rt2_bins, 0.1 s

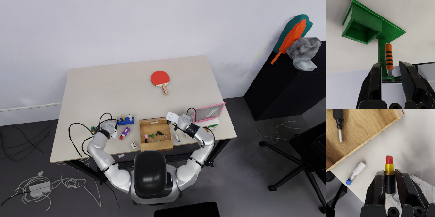R 347 -151 101, 34 11 -94, 84 -49 25, 15. L 344 346 74, 20 62 -76, -95 31 1, 23. Camera -134 -40 1051, 54 -2 -84, -5 -100 -1

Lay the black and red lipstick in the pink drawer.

0 120 123 133 126 129 130 255 128 128 128 128 128 128 182
